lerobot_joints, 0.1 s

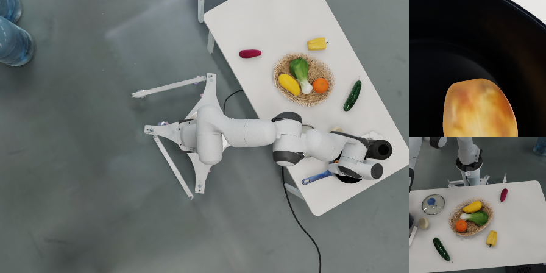R joints -2 54 -19 -79 16 122 113, 666 -202 61, -16 1 -99, -99 5 16, 61. Camera -52 -3 2008, 2 0 -100, 100 -7 2
{"j1.pos": -1.8, "j2.pos": 54.4, "j3.pos": -19.4, "j4.pos": -79.5, "j5.pos": 16.5, "j6.pos": 122.0, "j7.pos": 113.2, "grip.pos": 78}

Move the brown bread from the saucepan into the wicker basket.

{"j1.pos": -2.3, "j2.pos": 57.0, "j3.pos": -18.9, "j4.pos": -77.5, "j5.pos": 16.7, "j6.pos": 123.1, "j7.pos": 113.4, "grip.pos": 79}
